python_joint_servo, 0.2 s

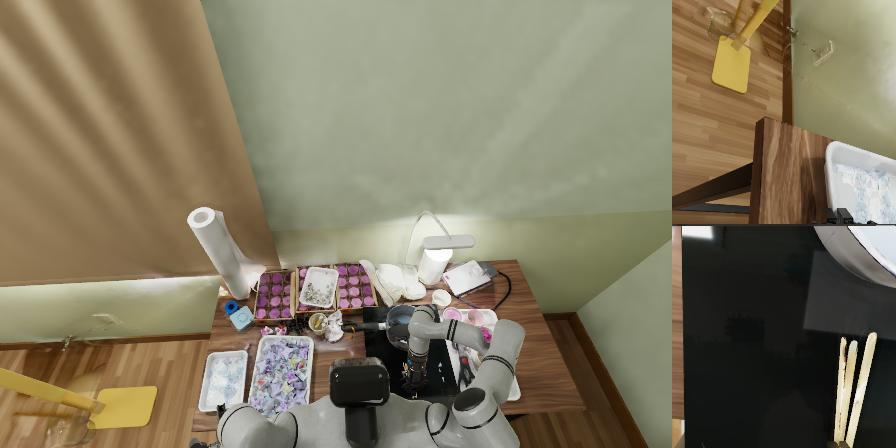R joints 41 85 -137 -98 -101 -90 230, 140 -194 87, -37 1 -93, 13 -99 -6, 1. L joints 62 -126 96 103 159 16 -245, 127 455 36, 53 44 -72, 80 2 60, 5. Camera -88 34 1276, 63 0 -78, -4 -100 -3
right.servo_j([0.712, 1.477, -2.384, -1.711, -1.757, -1.574, 4.021])
right.gripper.move(0.001)
left.servo_j([1.090, -2.198, 1.681, 1.804, 2.783, 0.281, -4.277])
left.gripper.move(0.005)

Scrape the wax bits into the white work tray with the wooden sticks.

right.gripper.move(0.000)
left.servo_j([1.069, -2.202, 1.676, 1.768, 2.785, 0.259, -4.274])
left.gripper.move(0.000)
